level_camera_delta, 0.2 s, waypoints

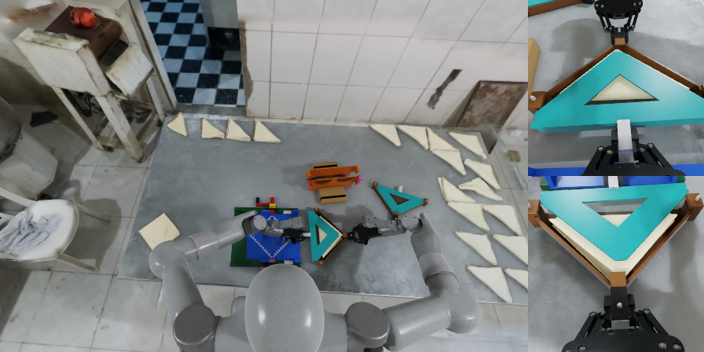R 384 1197 363, -76 65 1, 1 0 100, 18. L 180 1193 367, 85 53 1, 1 0 -100, 15. Camera 1227, 0 87 49, 100 0 0

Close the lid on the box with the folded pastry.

R500500500500500500486 L505501500500500500485
